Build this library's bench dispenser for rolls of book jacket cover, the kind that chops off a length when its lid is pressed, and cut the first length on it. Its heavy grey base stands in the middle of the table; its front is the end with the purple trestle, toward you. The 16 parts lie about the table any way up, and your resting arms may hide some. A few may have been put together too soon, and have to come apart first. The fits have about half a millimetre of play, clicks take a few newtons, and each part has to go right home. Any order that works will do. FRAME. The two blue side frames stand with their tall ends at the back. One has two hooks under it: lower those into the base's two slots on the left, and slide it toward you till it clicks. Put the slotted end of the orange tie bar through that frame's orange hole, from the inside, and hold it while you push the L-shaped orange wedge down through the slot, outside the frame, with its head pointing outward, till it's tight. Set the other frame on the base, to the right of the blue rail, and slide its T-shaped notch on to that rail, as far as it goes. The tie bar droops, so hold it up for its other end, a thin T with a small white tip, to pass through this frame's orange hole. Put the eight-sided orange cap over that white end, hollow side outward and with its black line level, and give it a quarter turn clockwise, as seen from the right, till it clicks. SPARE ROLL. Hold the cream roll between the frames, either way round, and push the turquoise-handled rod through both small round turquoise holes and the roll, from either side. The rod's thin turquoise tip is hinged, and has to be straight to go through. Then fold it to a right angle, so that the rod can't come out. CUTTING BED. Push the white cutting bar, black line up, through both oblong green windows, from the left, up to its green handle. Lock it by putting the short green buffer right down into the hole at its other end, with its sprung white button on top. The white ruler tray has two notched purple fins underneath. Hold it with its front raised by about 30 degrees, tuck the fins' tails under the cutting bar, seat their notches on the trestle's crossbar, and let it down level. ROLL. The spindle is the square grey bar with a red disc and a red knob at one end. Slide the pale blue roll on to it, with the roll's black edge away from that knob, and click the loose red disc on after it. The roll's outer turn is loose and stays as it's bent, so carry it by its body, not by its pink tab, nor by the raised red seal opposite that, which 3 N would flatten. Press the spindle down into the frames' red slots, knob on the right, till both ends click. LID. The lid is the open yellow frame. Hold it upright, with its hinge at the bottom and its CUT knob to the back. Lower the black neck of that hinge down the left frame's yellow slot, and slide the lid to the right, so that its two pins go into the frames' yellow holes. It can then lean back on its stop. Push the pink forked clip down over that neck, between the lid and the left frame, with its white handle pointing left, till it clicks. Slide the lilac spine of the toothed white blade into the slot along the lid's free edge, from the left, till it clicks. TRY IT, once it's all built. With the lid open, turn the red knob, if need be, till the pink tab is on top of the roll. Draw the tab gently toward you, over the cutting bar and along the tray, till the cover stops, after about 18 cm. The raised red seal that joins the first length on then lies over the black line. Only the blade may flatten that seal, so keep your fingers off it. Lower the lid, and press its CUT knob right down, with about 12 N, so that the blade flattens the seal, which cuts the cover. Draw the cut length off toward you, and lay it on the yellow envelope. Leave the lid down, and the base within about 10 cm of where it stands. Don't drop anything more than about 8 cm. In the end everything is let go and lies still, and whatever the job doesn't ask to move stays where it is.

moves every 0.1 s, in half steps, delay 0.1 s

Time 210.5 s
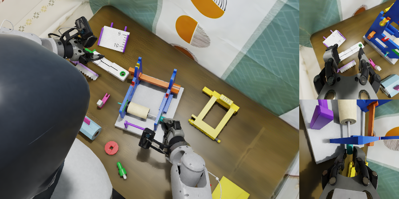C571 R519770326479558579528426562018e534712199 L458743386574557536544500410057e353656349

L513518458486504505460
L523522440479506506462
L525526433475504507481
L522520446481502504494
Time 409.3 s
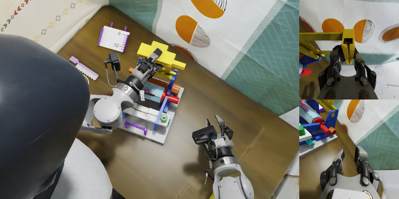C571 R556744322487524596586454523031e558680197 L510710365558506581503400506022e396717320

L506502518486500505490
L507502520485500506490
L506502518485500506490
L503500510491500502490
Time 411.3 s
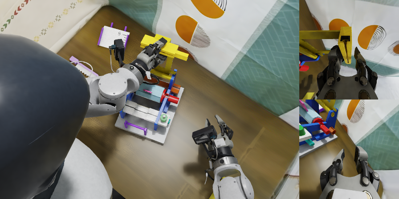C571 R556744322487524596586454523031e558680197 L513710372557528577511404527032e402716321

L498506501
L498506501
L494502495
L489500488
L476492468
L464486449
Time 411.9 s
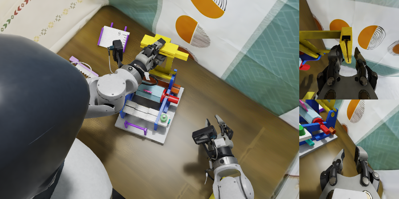C571 R556744322487524596586454523031e558680197 L511710370556529578511404527032e399717320

L462492446504510505500
L462500453509518508500
L465514471514524515500
L474524482516530518500
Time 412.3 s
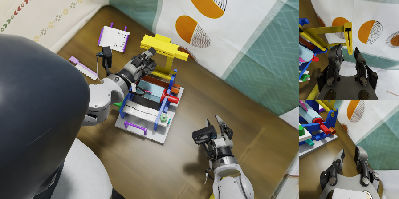C571 R556744322487524596586454523031e558680197 L504709361563528572519404520032e388716321

L473528491517530520500
L472526493519530518500
L472526493518530517500
L472526493516530518500
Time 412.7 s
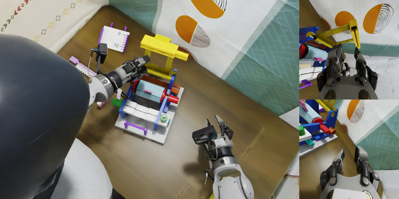C571 R556744322487524596586454523031e558680197 L499715359575528560534406502032e374708330

L474524492519530518500
L475524494519530518500
L474526492517532520500
L474524495518530517500
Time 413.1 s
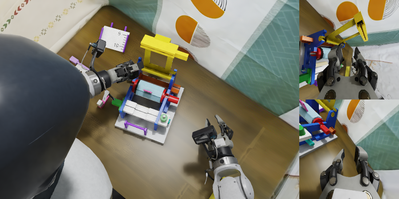C571 R556744322487524596586454523031e558680197 L494720357583532545544412482032e363696336

L472524496518530517500
L474530495519530518500
L473528498519528518500
L472528496516530518500
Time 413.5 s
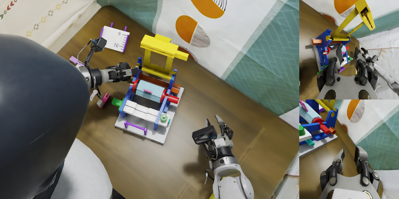C571 R556744322487524596586454523031e558680197 L489725355588538530548422460032e356686340

L473526498518530517500
L472528499519528518500
L474528495518530517500
L475526497518530517500
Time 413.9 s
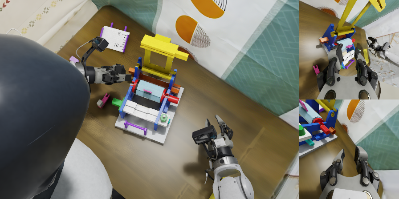C571 R556744322487524596586454523031e558680197 L484731353588546514544433440032e353679342

L473528501517528520500
L473526498518528517500
L475526497518530517500
L475528497516530518500
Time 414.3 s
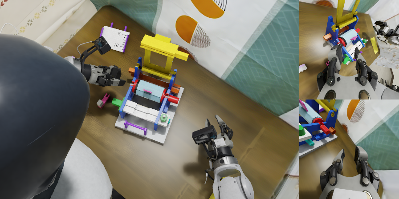C571 R556744322487524596586454523031e558680197 L479737351583556501537448423032e352675344

L476526498518528517500
L473526498518528517500
L474526495518530517500
L476526498518530517500
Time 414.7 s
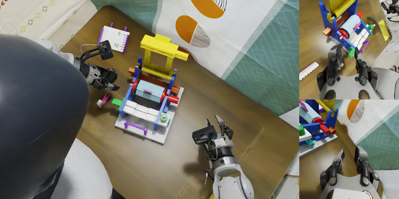C571 R556744322487524596586454523031e558680197 L473742350574566491523462410032e353673345

L476526495516530518500
L478526494516530515500
L478526494516530515500
L475528494516530518500
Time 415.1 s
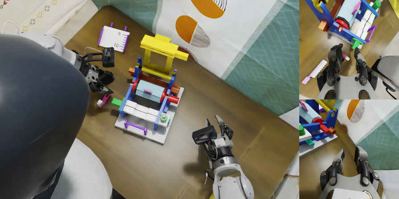C571 R556744322487524596586454523031e558680197 L468748348562577484506476403032e355672347

L477526493516530518500
L477526493516530515500
L477524493516530515500
L475526494516530518500
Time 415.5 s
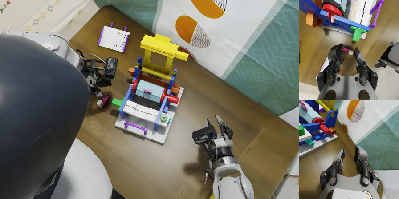C571 R556744322487524596586454523031e558680197 L462754346548586482486487402032e358673349

L477526493516530518500
L480524493516528515500
L488514494509518508500
L490512493506514508500
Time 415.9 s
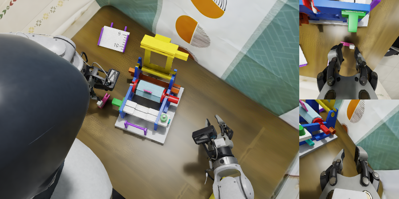C571 R556744322487524596586454523031e558680197 L458758345536592483468495405032e362674350

L488514497509516508500
L489514496508516507500
L489512496506514508500
L493506498504508505500
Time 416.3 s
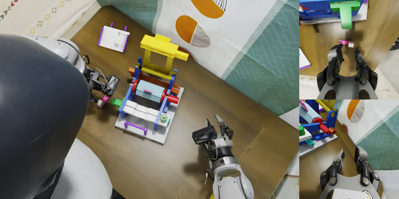C571 R556744322487524596586454523031e558680197 L455761344528595485458498409032e363674351

L496506498505506504500
L490508497506510505500
L491510492505514506500
L495506496504508505500
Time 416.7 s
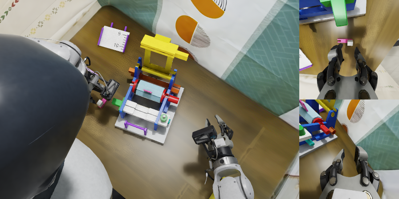C571 R556744322487524596586454523031e558680197 L454762344524596487452500412032e364675351

hold
hold
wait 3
L505516496500502500500
L508530494
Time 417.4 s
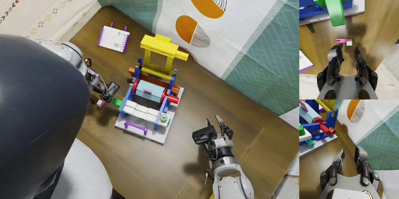C571 R556744322487524596586454523031e558680197 L454763344523597488451501413032e366676352

L503528490498504501500
L501522492
L504520495
L502520496
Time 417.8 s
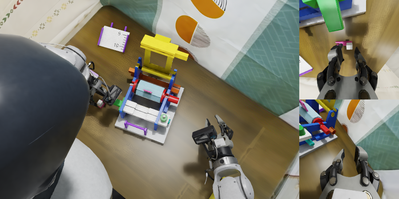C571 R556744322487524596586454523031e558680197 L455768343523597487449500414032e368678352

L502518496
L502516496
L501516494
L502516496
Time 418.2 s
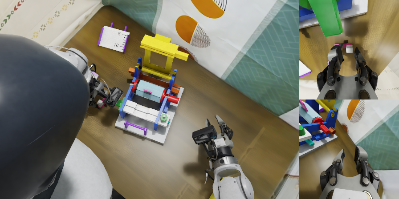C571 R556744322487524596586454523031e558680197 L456771342523597487449500414032e369679352

L499512496
L500506497500500500468
L499504498500500500468
L499502498500500500480
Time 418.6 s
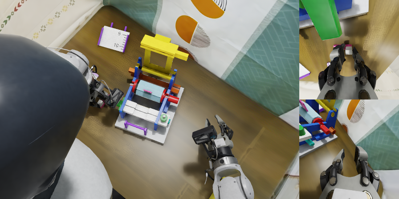C571 R556744322487524596586454523031e558680197 L456772342523597487449500414020e370680351

L499504498500500500480
L498504497500500500480
L498502497
L496502498
L496504498
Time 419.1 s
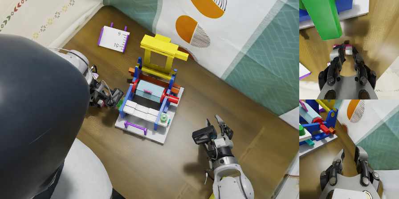C571 R556744322487524596586454523031e558680197 L456772342523596487449501414020e369680352

L496502498
L496502498
L498502497
L498502497
L498502497
L496502498
L496502498
L498502497
L498502497
L499502498
L497488500
L497472500
L506446505493494498490
L517430512489490496490
L523434523485484494490
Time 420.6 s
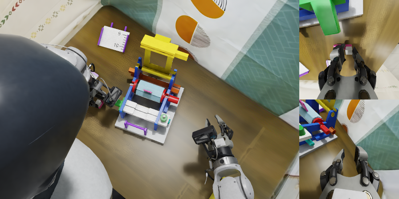C571 R556744322487524596586454523031e558680197 L456765342523596483453495412020e368677352

L528442524477478493490
L527450529474474492490
L527452532474474492490
L527456532474474492490
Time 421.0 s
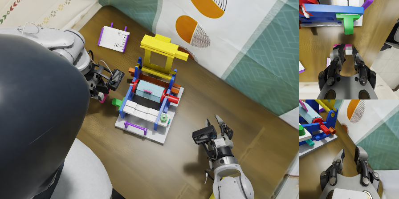C571 R556744322487524596586454523031e558680197 L460755345531590468468478408020e367674353

L527456532474474492490
L526458531474474492490
L526460531474474492490
L525464529474474492490
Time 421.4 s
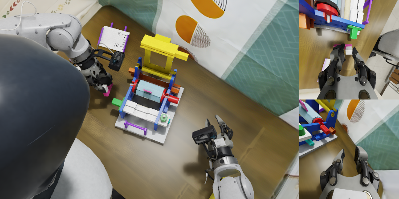C571 R556744322487524596586454523031e558680197 L465748349542580457484460410020e367674353

L526464528472474493490
L526466528471474492490
L526468528472474493490
L525470526472474493490
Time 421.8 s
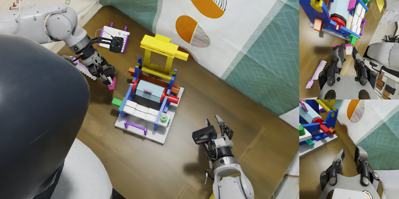C571 R556744322487524596586454523031e558680197 L469741355554568450499442419020e368674353

L525468523472474493490
L524472525472474493490
L524472525471474492490
L524472525471474492490
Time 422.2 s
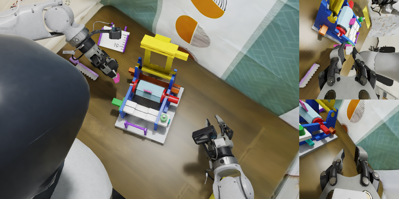C571 R556744322487524596586454523031e558680197 L474736359566554448510425434020e368676353

L524472525472474493490
L525472523472474493490
L525474523471474492490
L525476523471474492490
